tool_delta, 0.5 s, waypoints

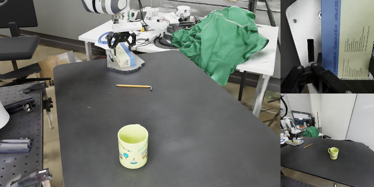R -92 537 1257, 0 100 -1, -95 0 -31, 72. Camera 585, 0 53 85, 100 0 0

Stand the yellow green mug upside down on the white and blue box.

R522506443500500500515
